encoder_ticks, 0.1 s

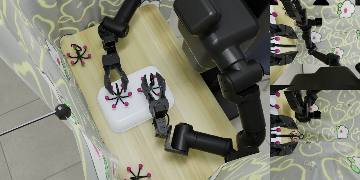R joints -3 -46 27 -115 -41 -1 42, 391 4 203, 21 98 0, 98 -21 1, 47. L joints -1 50 -27 -120 42 -1 -65, 232 7 205, -25 -97 0, -97 25 0, 47. Camera 514 413 1316, -16 -32 -93, -90 45 0
2008,1528,2353,737,1580,2031,2521,47,2035,2620,1744,683,2522,2034,1311,47

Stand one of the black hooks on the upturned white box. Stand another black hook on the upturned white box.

2025,1510,2340,735,1567,2017,2529,57,2041,2633,1756,689,2535,2024,1299,57
